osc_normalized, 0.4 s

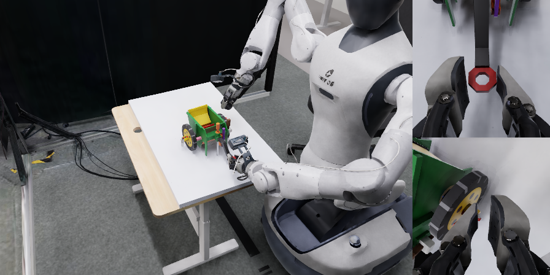R 278 -429 121, 53 -6 -85, -76 -48 -44, 10. L 383 -140 80, 7 -93 -36, -100 -8 0, 27. Camera 880 695 971, -32 -71 -63, -91 41 0

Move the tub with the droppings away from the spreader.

[-0.019, -0.212, -0.078, -0.334, -0.127, 0.262, 0.84, 0.000, 0.000, 0.000, 0.000, 0.000, 0.000, 1.00]
